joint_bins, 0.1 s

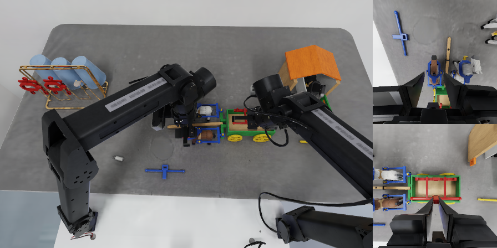R joints 22 81 60 -48 7 20, 301 -213 117, 35 1 -94, 1 -100 -1, 12. L joints -46 117 105 -73 3 -138, 275 -4 112, -1 -8 -100, 100 3 -1, 44. Camera 3 -16 717, 43 3 -90, 3 -100 -2

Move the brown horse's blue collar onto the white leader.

128 128 128 128 128 128 0 128 128 128 128 128 128 127
